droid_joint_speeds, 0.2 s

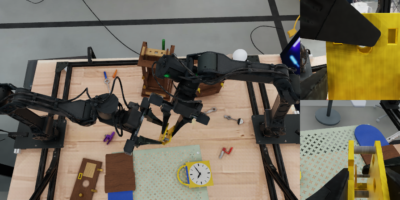R joints -7 104 108 -62 -55 -69, -86 -31 331, -77 40 -49, 33 91 24, 24. L joints -4 86 53 27 15 2, -83 -8 299, -34 -94 -11, -94 34 -1, 52. Camera -287 1 1009, 41 3 -91, -1 -100 -4

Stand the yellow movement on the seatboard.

[0.00, 0.00, -0.01, 0.01, 0.00, 0.00, 0.51, 0.00, 0.00, 0.00, 0.00, 0.00, 0.00, 0.87]
